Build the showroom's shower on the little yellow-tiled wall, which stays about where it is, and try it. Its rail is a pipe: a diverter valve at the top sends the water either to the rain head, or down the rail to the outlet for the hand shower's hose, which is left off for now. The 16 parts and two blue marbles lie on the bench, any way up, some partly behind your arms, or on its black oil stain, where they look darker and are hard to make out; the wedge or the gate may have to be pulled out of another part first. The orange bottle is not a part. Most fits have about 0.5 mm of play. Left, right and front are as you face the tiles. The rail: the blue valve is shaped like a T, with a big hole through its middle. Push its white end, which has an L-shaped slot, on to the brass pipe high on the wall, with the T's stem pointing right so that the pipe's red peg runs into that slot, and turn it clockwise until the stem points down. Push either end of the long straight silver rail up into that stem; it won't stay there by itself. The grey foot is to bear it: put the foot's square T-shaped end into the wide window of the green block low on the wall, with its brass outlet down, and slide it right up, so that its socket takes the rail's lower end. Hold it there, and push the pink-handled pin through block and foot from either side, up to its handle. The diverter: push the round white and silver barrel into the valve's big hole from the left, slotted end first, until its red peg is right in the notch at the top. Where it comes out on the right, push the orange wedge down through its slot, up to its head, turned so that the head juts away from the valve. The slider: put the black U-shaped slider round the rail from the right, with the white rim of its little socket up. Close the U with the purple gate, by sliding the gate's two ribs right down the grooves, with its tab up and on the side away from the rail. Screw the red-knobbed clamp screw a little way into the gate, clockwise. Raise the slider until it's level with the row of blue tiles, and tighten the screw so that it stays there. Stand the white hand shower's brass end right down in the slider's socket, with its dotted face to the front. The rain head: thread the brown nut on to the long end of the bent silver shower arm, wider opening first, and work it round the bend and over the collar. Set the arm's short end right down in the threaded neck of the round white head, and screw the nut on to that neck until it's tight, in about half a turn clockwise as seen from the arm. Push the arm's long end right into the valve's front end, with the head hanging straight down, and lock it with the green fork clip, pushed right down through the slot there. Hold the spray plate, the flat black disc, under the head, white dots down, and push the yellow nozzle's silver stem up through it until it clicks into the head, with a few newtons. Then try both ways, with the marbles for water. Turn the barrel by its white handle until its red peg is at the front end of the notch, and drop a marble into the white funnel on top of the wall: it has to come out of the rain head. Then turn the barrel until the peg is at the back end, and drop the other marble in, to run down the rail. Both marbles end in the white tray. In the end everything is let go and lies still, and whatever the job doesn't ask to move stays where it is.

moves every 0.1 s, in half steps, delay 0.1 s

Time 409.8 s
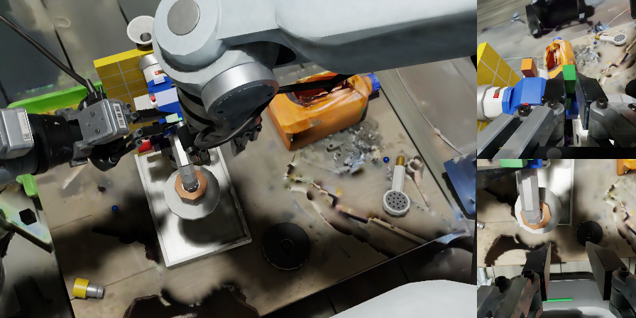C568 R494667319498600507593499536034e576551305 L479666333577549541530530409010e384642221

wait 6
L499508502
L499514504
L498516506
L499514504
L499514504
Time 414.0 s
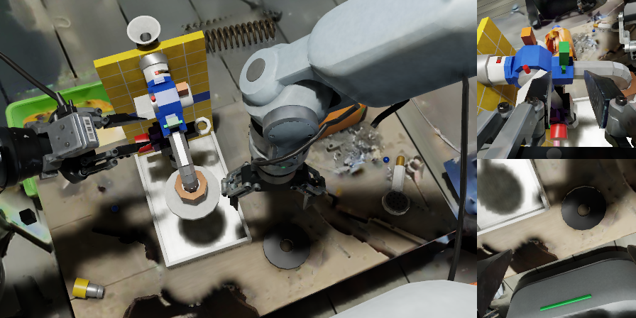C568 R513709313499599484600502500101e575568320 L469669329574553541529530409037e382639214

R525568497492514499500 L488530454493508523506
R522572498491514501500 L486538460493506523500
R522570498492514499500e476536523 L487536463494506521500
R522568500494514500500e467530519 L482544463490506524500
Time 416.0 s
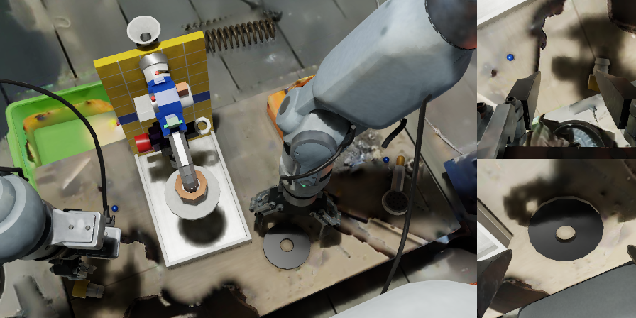C568 R522737311495596473598500482101e562582329 L442719300507599511494512401050e382634221

L478542463492506520500
Re490496498 L491522479496504511500
Re490496498 L495516481495504507500
L488518482496504511500e500482517
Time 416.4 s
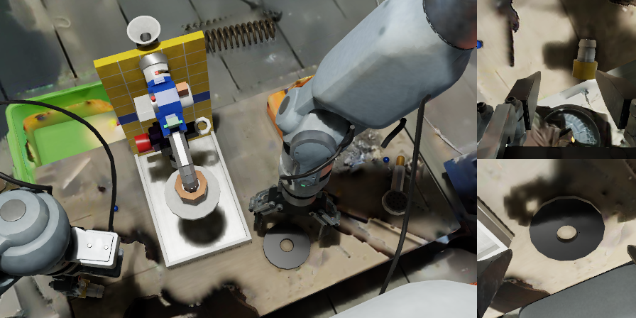C568 R521737311495596473598501482101e561581329 L437727295495600507490507401050e382634224

L487520480496504511500e501480520
L488514487496504509500
L492510488497502507500
L497508490
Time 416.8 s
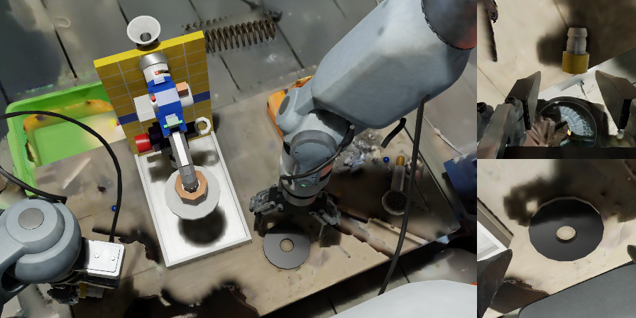C568 R522737311495596473598500482101e561581329 L434731293488599505487503401050e383632227

L497506492499502504500
L495506491498502506500e501486513
L496508490496502505500e500484515
L494506493498502506500
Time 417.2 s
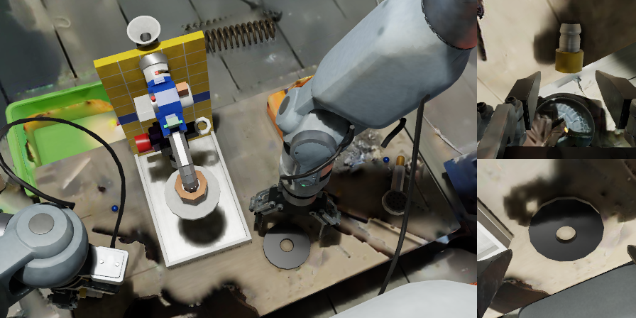C568 R522737311495596473598500482101e561581329 L433733291484599504486502401050e383631228

L498502495
L503498497
L503496499
L504494500
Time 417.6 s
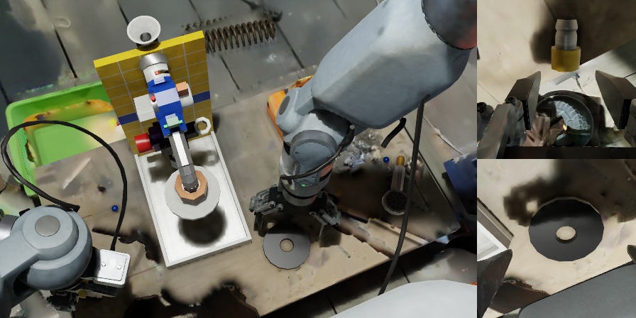C568 R522737311495596473598500482101e561581329 L432734290482598503486501401050e383630230

L504494500
L504496500
L504496500
L504496500
L503496499
L503496499
L503496499
L503496499
L503496499
L503498497
L503498499
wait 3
R500516496 L497514501500502500500
R497532492502502501500 L497530503499504502500
R501538487 L494538500
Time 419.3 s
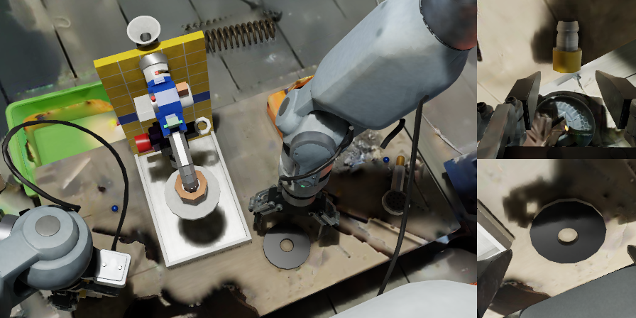C568 R521739311494596474598501481101e560582330 L432735291482598504485501401050e383631230

R499534487503500499500 L494536498499502504500
R499528491 L492530499
R498522488 L496526499
R499516493 L496518500
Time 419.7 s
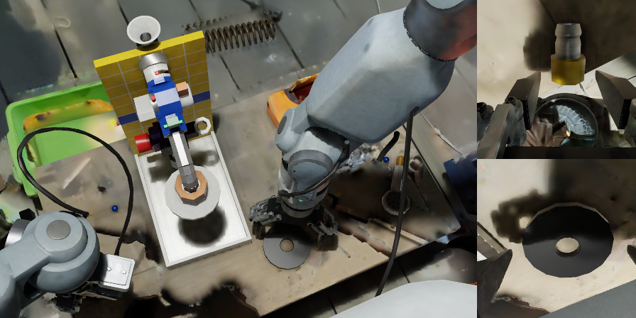C568 R521745310495597476598501481101e557587332 L431741291481598503484500401050e384633232

R498512495 L498512499
R497506497499498502460 L497508501500500500460
R497502497499498502460 L498506499500500500460
R499500497498500499460 L500504500500500500461
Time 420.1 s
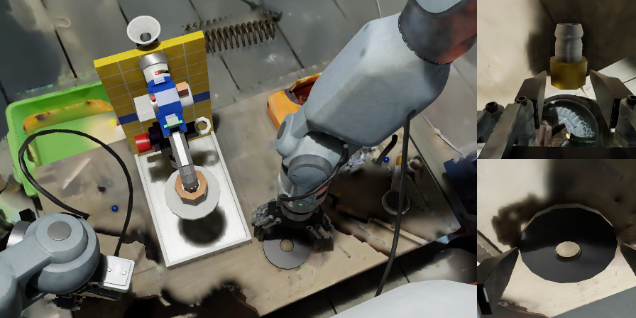C568 R521747309494597475598501481088e557589332 L431743291480598503484500401035e384634232

R499500497498500499460 L500502500500500500471
R496500499500500500460 L500502500500500500471
R497500497500500500460 L500502500500500500471
R497484497 L500486500
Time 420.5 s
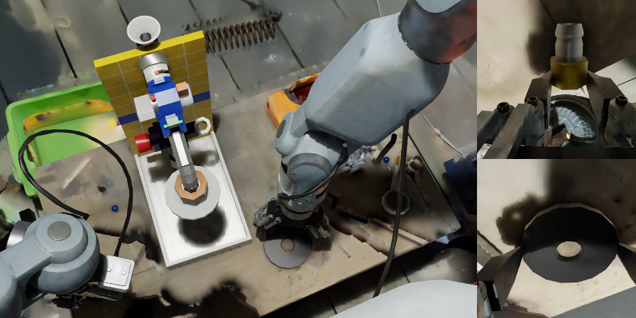C568 R521747309495597475598501481084e557589332 L431743291480598503484500401029e384634232

R497468497 L500470500
R497460497 L499460502
R498462495 L499462502
R499474493 L500472500
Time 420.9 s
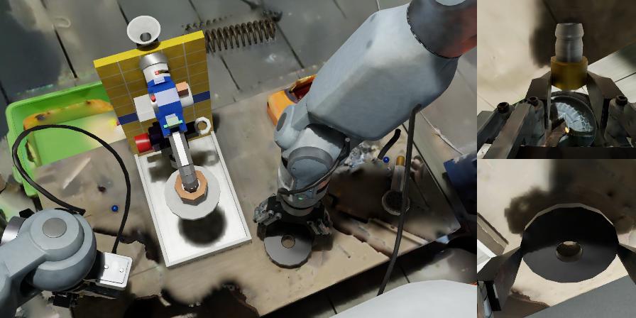C568 R521742310495597475598500481084e558585330 L430738291480598503484500401029e384632231

R498482495 L500482500
R499490493 L500490500e499484504
R498496495 L500496500e500486506
R499498493
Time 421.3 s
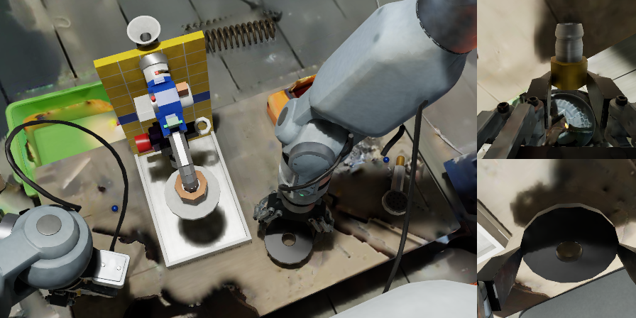C568 R521739310495597476598500481084e559582329 L430735291481598503484500401029e383629231

R498498495
R498498495
R498500495
R498500495
R498498495
R498498495
R498500495
R498500495
R498498495
R498498495
R504470500499502502490 L516500504502498490490
R511442504499506504490 L533500509503494482490
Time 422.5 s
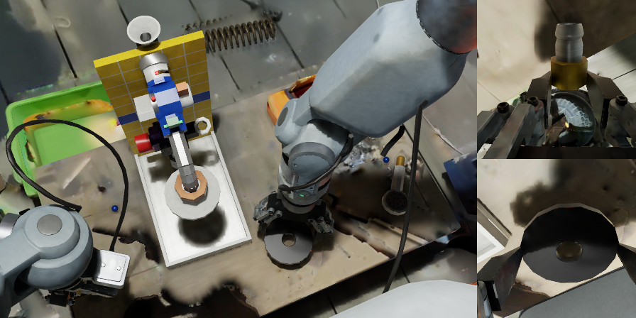C568 R521738309495597475598501481084e560580329 L431735291482598503484501401029e383629231

R517430511499508504490 L533500509504492478490
R517428507499508504490 L533500509506492479490
R511426504499508504490 L531500508506490479490
R510428502498506506490 L536500508504490478490
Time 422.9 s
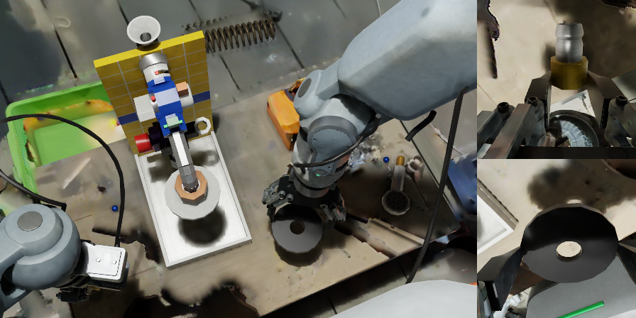C568 R524724311491596475597503476084e570570323 L439734293497600507489506401029e382631226

R501428498500506506490 L536500508504490478490
R494428493500508506490e534448451 L535500510505492476490
R491434490497506507490e529456454 L529500507506492479490
R476446484497506507490 L531500508506490479490
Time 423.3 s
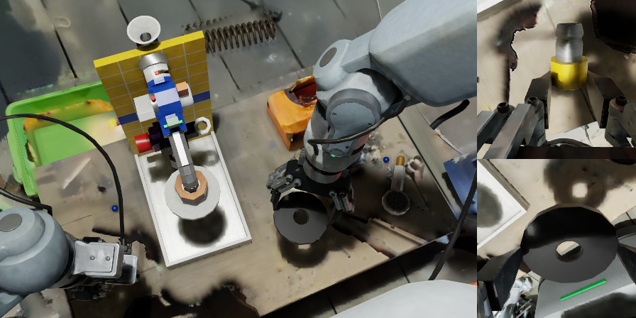C568 R523710311485595474595507471084e578561314 L448734295513599511496511401029e382633221

R456454476496508509490 L540498507505490476490
R457466474497504507490 L530500506504492480490
R452488474495502507490 L532500506504490478490
R438504471494504509490 L541498510507488473490
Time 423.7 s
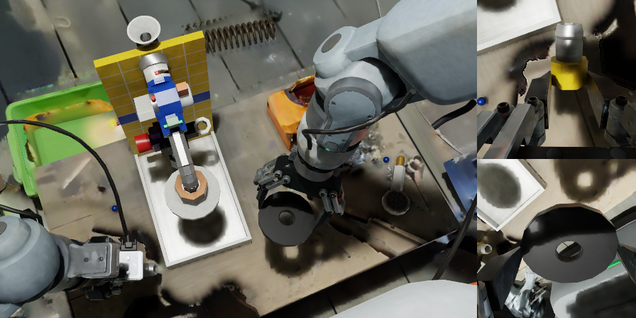C568 R516702308479594473593511466084e580557310 L456733296529594516505515401029e382636217

R457508479496502505490 L526500506503492482490
R475510486497500503490 L526500506504492480490
R478516491497502503490e492520520 L542494513507488471490
R485512494 L546494508506486468490
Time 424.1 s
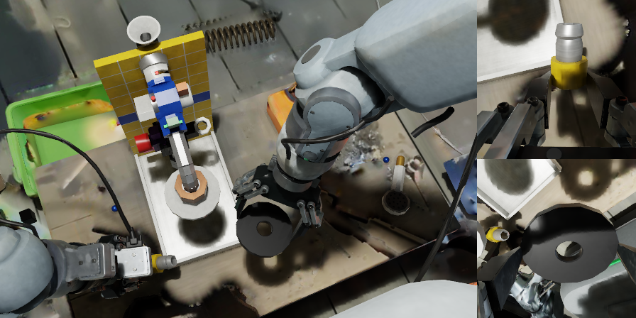C568 R508703304475592471592514463084e576559312 L465732299544587522514518403029e382638213

R493504495 L548492508507488471490
L548490508507486471490
L549488507506486468490e507526473
L548488504508486469490e508528473
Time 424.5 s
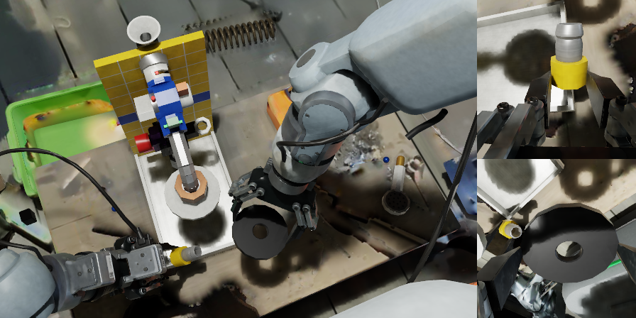C568 R507705304474592470592514463084e576560314 L477729301560573532527519406029e383641208

L547488506508486469490
L548486504506486468490
L547486506506486468490
L551486503508488469490
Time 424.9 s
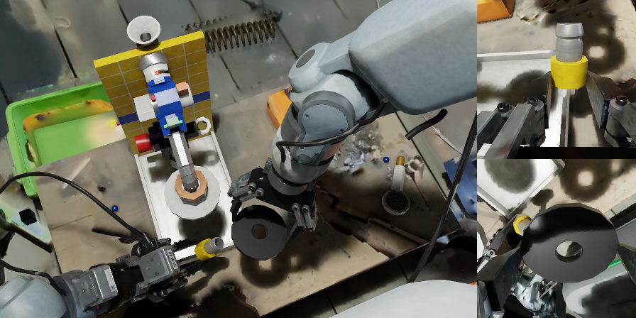C568 R507705304474592470592514463084e576560314 L488724303572555543541517410029e384646205

L551486503508486469490
L547486501506486470490
L539490498503490475490
L529494498503492482490
